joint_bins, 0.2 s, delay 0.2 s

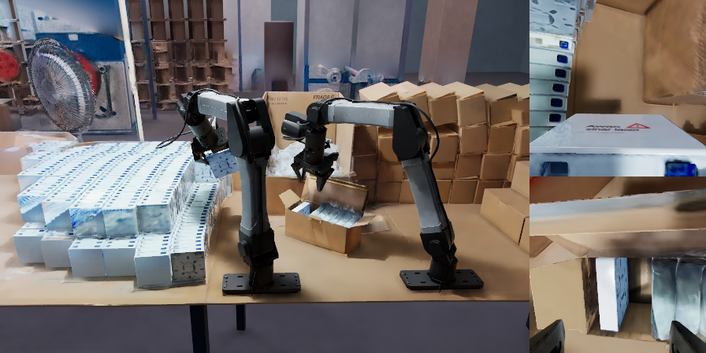R joints 54 113 109 -77 13 94, 273 76 176, 28 0 -96, -63 -75 -19, 66. L joints 33 94 92 -66 33 20, 355 357 237, 56 -28 -78, 1 -94 34, 85. Camera -912 252 664, 93 -3 -37, -3 -100 0

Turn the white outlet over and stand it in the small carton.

116 119 124 130 103 120 174 129 110 107 136 147 120 115
